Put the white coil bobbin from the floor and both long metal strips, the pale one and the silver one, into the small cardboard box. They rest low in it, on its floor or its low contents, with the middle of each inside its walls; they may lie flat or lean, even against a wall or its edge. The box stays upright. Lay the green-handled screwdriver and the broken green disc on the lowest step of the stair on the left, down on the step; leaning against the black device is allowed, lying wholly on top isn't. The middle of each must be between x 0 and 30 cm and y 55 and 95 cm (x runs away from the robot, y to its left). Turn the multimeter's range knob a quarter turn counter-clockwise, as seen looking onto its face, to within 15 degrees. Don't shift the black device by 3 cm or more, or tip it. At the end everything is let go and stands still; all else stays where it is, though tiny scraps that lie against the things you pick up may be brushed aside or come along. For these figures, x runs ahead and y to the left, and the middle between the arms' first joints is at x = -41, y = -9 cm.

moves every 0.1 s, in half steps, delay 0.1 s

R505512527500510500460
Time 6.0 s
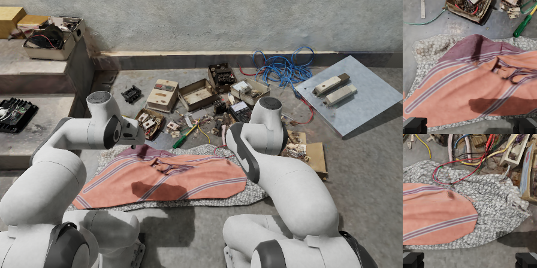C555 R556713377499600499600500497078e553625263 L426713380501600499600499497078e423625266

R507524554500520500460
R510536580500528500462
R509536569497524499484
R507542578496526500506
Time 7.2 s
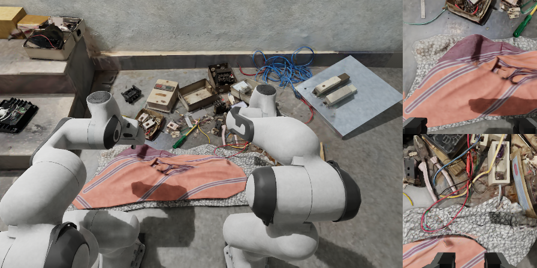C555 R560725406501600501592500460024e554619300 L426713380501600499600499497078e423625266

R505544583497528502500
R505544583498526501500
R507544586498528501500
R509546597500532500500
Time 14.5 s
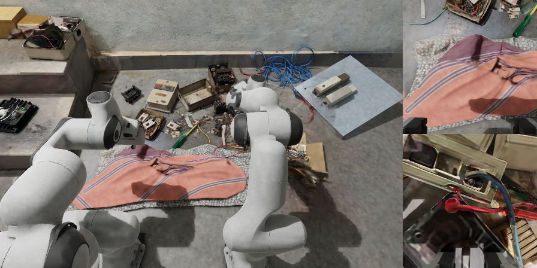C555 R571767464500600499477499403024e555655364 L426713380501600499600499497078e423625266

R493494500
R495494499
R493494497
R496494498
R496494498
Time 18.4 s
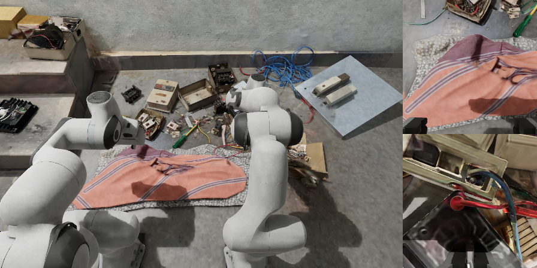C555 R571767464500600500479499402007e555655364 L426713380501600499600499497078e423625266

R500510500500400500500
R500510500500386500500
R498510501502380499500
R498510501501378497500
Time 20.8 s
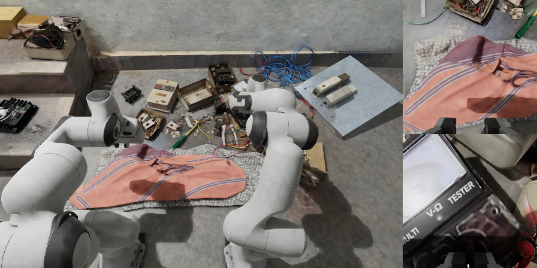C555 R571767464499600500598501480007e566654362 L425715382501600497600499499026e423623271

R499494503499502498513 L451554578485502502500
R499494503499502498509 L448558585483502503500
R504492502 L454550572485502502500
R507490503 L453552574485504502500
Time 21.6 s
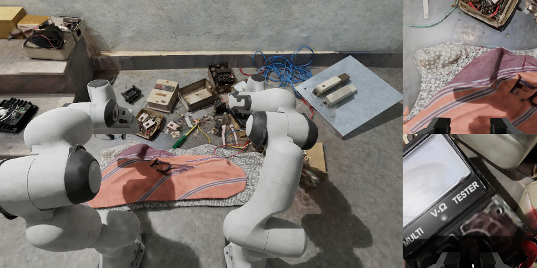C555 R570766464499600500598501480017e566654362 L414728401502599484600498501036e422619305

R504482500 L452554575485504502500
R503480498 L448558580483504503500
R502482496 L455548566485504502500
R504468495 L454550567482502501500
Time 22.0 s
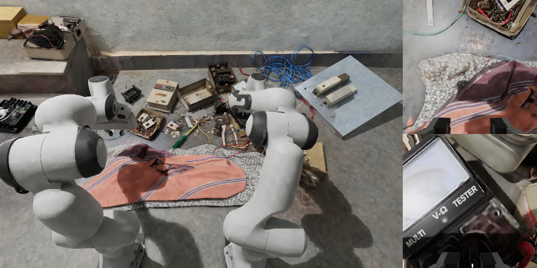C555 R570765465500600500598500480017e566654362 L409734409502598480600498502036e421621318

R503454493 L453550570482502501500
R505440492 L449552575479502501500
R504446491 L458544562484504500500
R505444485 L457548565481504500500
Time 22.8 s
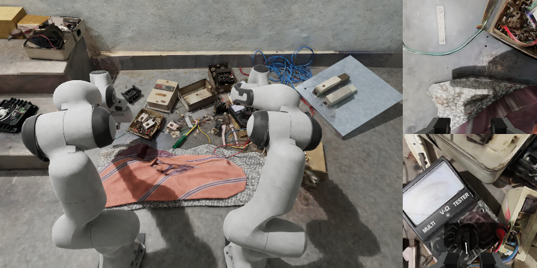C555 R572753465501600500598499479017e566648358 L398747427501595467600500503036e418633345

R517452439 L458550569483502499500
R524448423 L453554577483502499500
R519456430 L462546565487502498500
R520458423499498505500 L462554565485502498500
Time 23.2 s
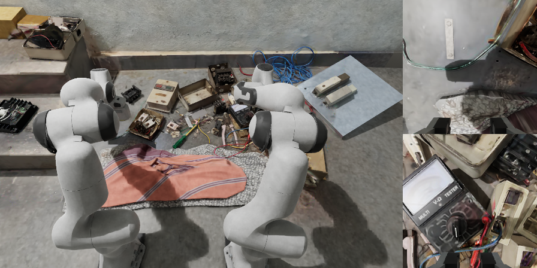C555 R576747460503600500598497478017e566643353 L393754436501593462600501503036e416643356

R520464416500498507500 L462560565483502499500
R522466408500498507500 L459566571482502497500
R516474421500498507500 L464556561485502498500
R518472417501498506500 L467562557486502497500
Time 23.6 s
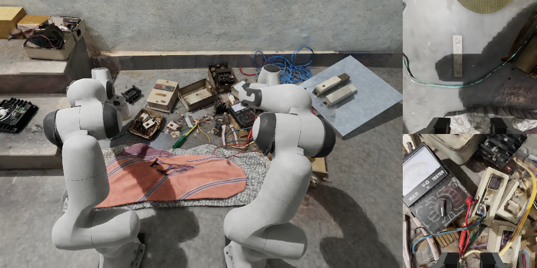C555 R580743452503600499598497478017e567638347 L389760442501590457600501504036e414652364

R520472416504498507500 L471564550486500497500
R522472415504498507500 L475564548489500497500
R516476430506498506500 L479552538491502496500
R513478436506498506500 L483544531493502497500
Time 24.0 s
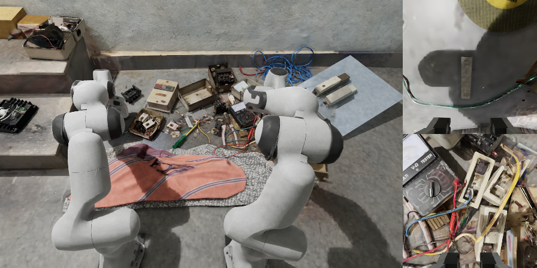C555 R585739441502600497598497478017e566632339 L384770449500588452600502504036e412666372

R509482445506498506500 L488536523495502496500
R507484449506498506500 L491528520
R508486455506498506500 L493524516
R507488461506498506500 L494520513
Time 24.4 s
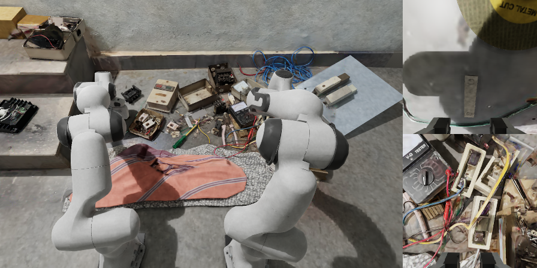C555 R588737435502600497598497479017e566629334 L383776452500587451600502504036e411674375

R504492467506498506500 L494516510
R499494475506498506500 L495516508
R496498481506498506500 L497516507
R495498487506500506500 L499518505
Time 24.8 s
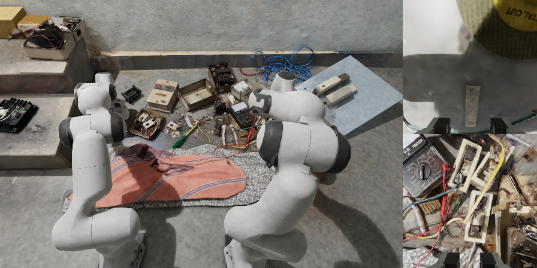C555 R589735432502600497598497479017e565627331 L383778453500587450600502503036e410677376

R496500489506500506500 L499518505
R496500489506500506500 L499514505
R496500489506500506500 L499508505
R497498490505498504500 L499504505
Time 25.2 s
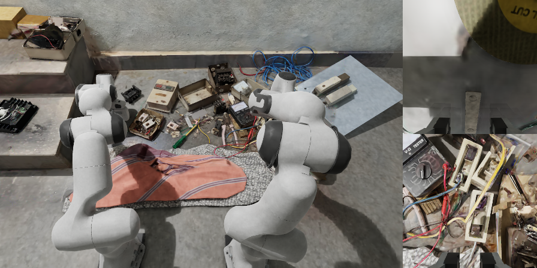C555 R589736431501600498598499479017e565627331 L382780452500587450600502503036e410679376

R498498492 L499502505
R497496495 L499502505
L498502504
hold
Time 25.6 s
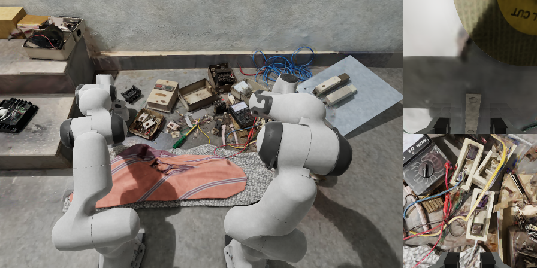C555 R589735430500600500598500479017e565626329 L382780453500587450600502503036e410679376

hold
R498502504
R498502504
R498502504
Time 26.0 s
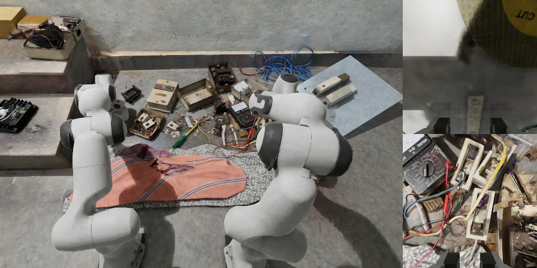C555 R589735430500600500598500480017e564626329 L382781453501586450600500503036e409681376

R500502504
R500502504
R502502503
R502502503
R502502503
R502502503
R500502504
R500502504
R500502504
R500502504
R502502503
hold
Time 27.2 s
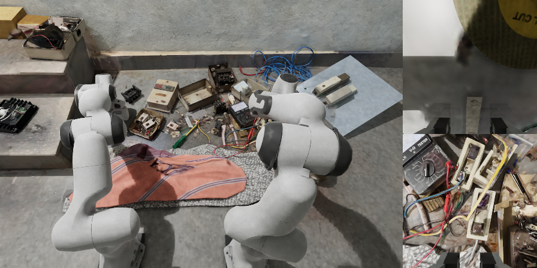C555 R589735430500600500598500480017e564626329 L382781453502586450600500503036e409681376

hold
hold
hold
hold
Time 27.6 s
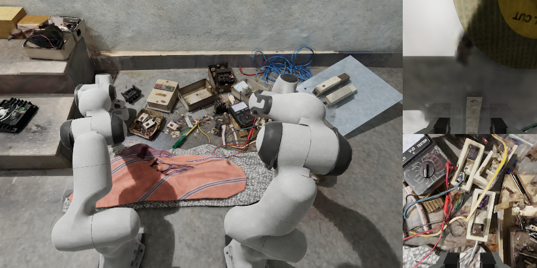C555 R589735430499600500598500480017e565626329 L382781453502586450600500503036e409681376

hold
L502504496
L506510494501498497500
L508512493
L506512494
L503512498
L503512501
L501512502
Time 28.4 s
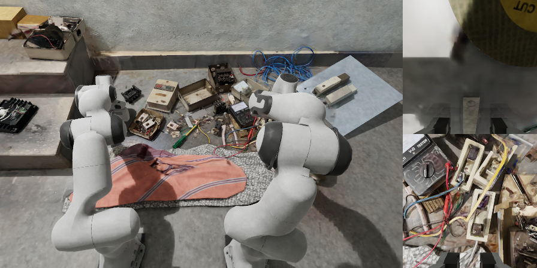C555 R589735430499600500598500480017e565626329 L383782452503586449600499503036e409681376

L501514502
L501514502
L500514504
L500514504
L501512506
L501512506
L501512506
L499512505
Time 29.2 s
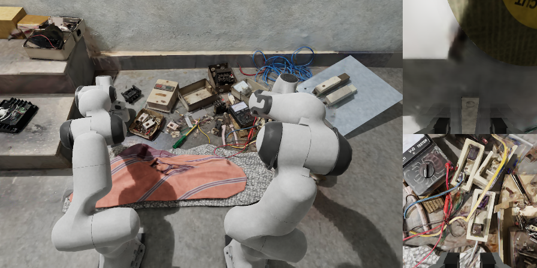C555 R589735430499600500598500480017e565626329 L383782452503586449600498503036e409681376

L498510504
L499506503
L498504501
L498504501
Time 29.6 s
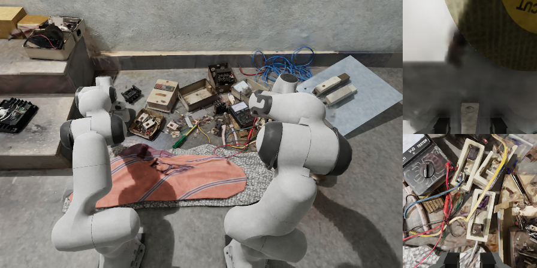C555 R589735430499600500598500480017e565626329 L383783452503586449600498503036e409681377

L500500500
L500496500
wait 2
L500496500500498500495
L500496500500498500495
L500496500500498500495
L500496500500500500495
L500496500500500500495
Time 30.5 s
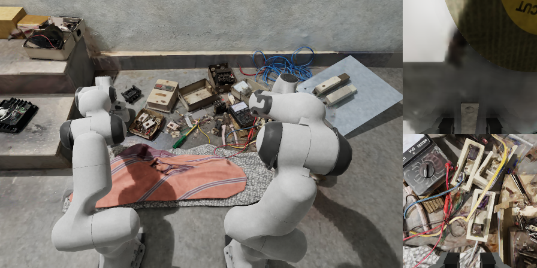C555 R589735430499600500598500480017e565626329 L383783452504586450600498504025e409681376

L500496500500500500495
L499496498500500500495
L499496498500500500495
L499496498500500500495
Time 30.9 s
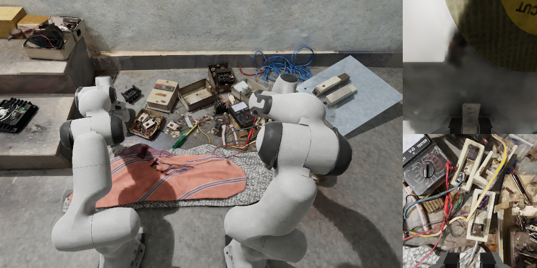C555 R589735430499600500598500480017e565626329 L383783452504586450600498504014e409681376

L502498499500500500495
L502498499500500500495
L501500497500500500495
L502500499500500500495
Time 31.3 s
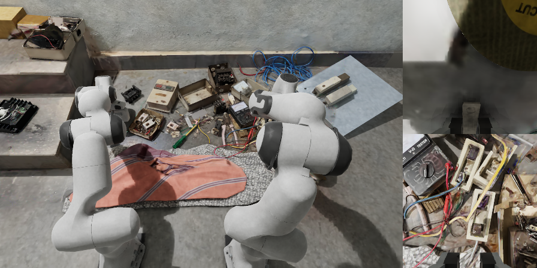C555 R589735430499600500598500480017e565626329 L383783452504586450600498504013e409681376

L502500499500500500508
hold
hold
hold
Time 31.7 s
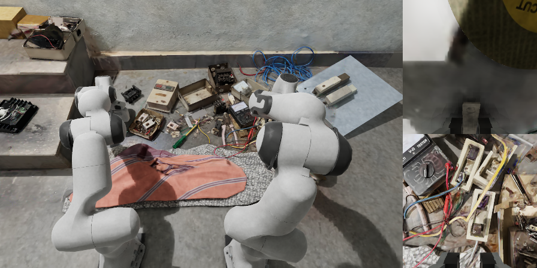C555 R589735430499600500598500480017e565626329 L383783452504586450600498504013e409680376

L507468500501492502500
L512438500502486503500
L530408499505470504500
L545388497508460505500
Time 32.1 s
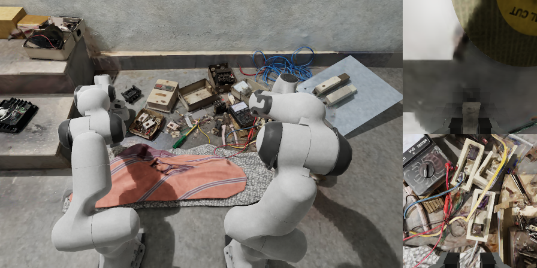C555 R589735430499600500598500480017e565626329 L384779453506587451600499509013e409677375

L565394487508452505500
L578408482507450508500
L589438477507448508500
L594464474507450508500
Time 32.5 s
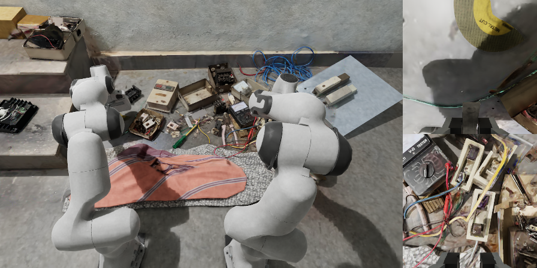C555 R589735430499600500598500480017e565626329 L393764454514590458595500532013e412665371

L573484475506462506500
L572500476505466504500
L576510478505468504500
L584514480506466506500
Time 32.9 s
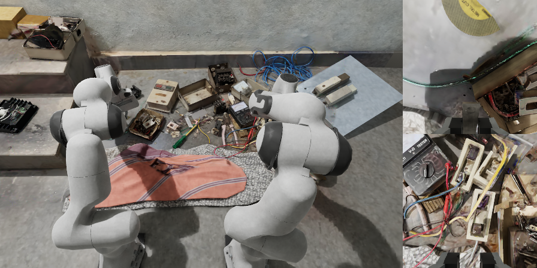C555 R589735430499600500598500480017e565626329 L404761452519591464587501549013e416656367

L587524481506464506500
L583528483506464506500
L570530484506466506500
L545522490505476504500
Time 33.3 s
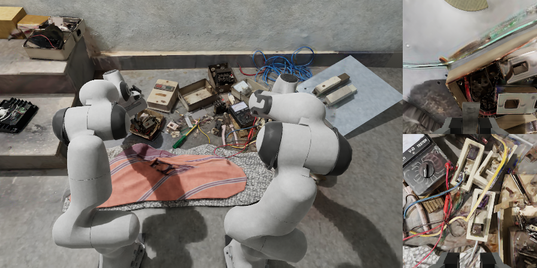C555 R589735430500600500598500480017e565626329 L418765450524593472575501566013e421652364

L528522493504484502500
L519522496503490501500
L513524499503494501500
L513526502
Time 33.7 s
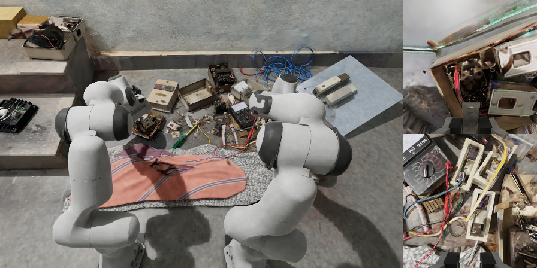C555 R589735430500600500598500480017e565626329 L424769448525594476569501572013e423651364

L512522505
L510524506
L507526508
L503530510
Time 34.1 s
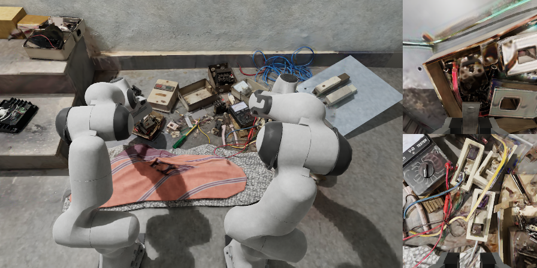C555 R589735430500600500598500480017e565626329 L425771447525594476568500573013e424651364

L502532511
L503528512
L503524512
L503524512
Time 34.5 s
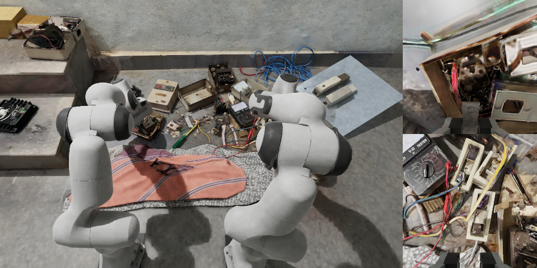C555 R589735430500600500598500480017e565626329 L425772447525594476568500573013e424651364

L503524512
L503524512
L503522512
L503518512
L503512512
L502504511
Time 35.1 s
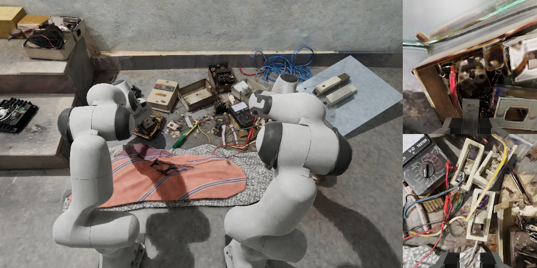C555 R589735430500600500598500480017e565626329 L425775447525594476568501573013e424653365

L500496507
L498488504
L496486500
L495488496
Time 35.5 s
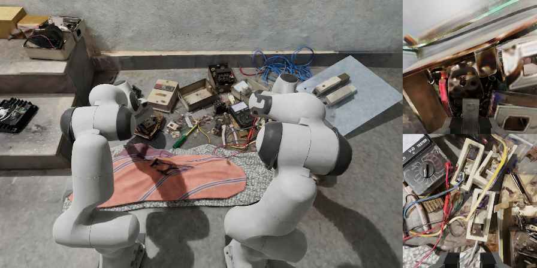C555 R589735430500600500598500480017e565626329 L426776449524594477568500573013e424655366

L496490493
L495492491
L495492491
L495492491
L497492490
L498494489
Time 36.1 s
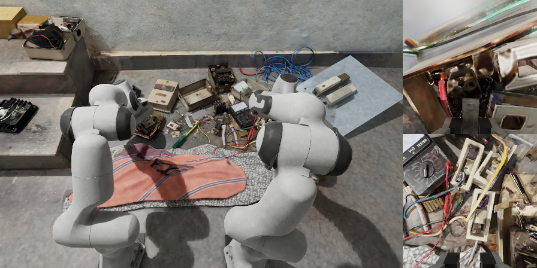C555 R589735430500600500598500480017e565626329 L426776450525594477568500573013e424655366

L499496491
L499498491
L500500496
hold
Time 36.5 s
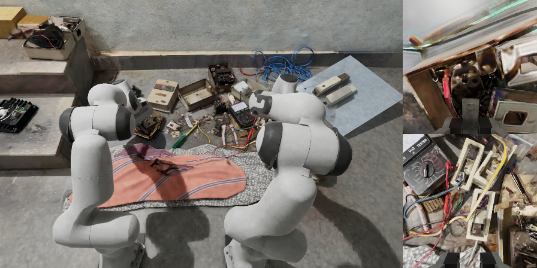C555 R589735430500600500598500480017e565626329 L426775449525594477568500573013e424654366

hold
hold
hold
L500500500500498500514
L500500500500498500507
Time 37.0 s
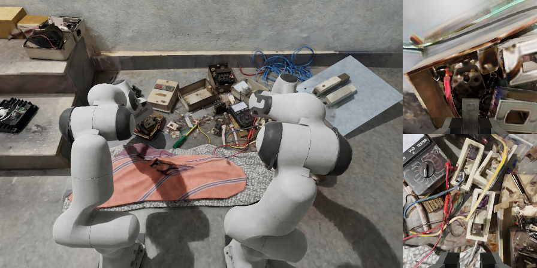C555 R589735430500600500598500480017e565626329 L426775448525594476568500573015e424654366

hold
hold
L500502500500498500505
hold
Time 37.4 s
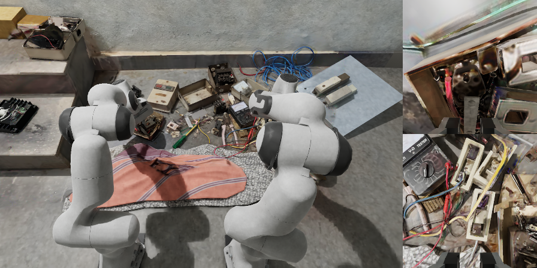C555 R589735430500600500598500480017e565626329 L425775448525594476568500573018e424654366

hold
hold
L505482504504504502530
L510464506506508506530
L535462512510516508517
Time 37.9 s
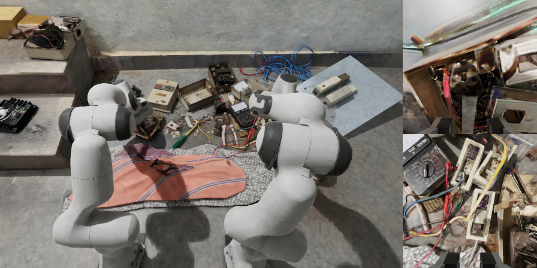C555 R589735430500600500598500480017e565626329 L426774449525594477568500573040e424653365

L559466516512522512500
L572476520514524512500
L585488526515522514500
L588496531514520512500
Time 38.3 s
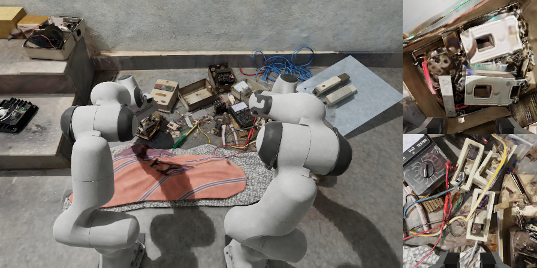C555 R589735430500600500598500480017e565626329 L434768451521596479574498567046e428651363

L589500533513516513500
L591502539514514512500
L590506546514514512500
L591510551514514512500
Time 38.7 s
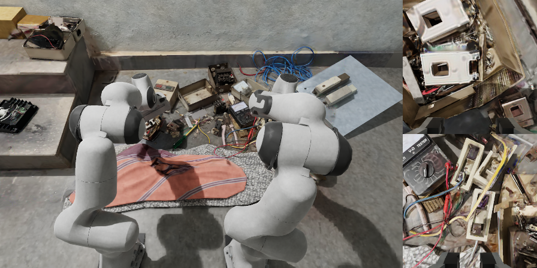C555 R589735430500600500598500480017e565626329 L446767453516597482580498560046e433650363

L592516552514514512500
L594520556514514512500
L595522558514514512500
L597526557516514511500
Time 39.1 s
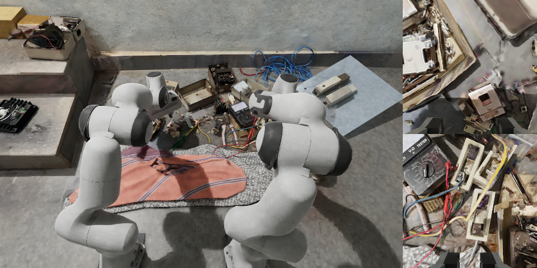C555 R589735430500600500598500480017e565626329 L461766457510599487585498553046e440653363

L598528558516514511500
L595530558516514511500
L569528550512510509500
L561534548514510508500
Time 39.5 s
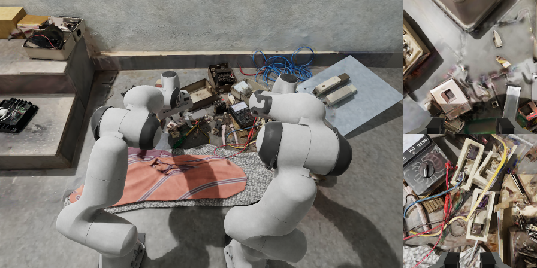C555 R589735430500600500598500480017e565626329 L474767462506599491589499546046e446658365

L553538545514512508500
L549538543515512510500
L547538540515512510500
L542532535514508508500
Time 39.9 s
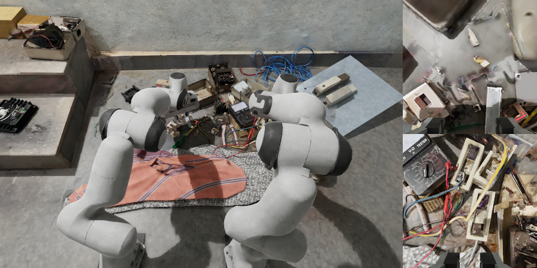C555 R589735430500600500598500480017e565626329 L481770465503600494591500541046e449663366

L531532533511506507500
L522532529509502507500
L515532529508500505500
L514532527508500505500
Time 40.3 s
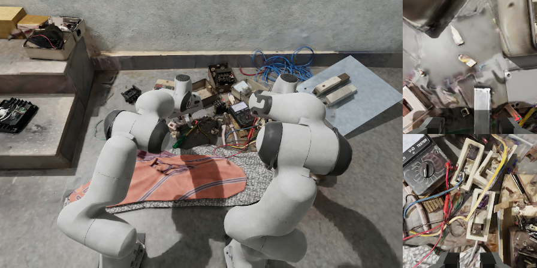C555 R589735430500600500598500480017e565626329 L485773466501600496593500538046e451666367

L513532525508500505500
L513532525508500505500
L514528524509500504500
L513522522509500504500
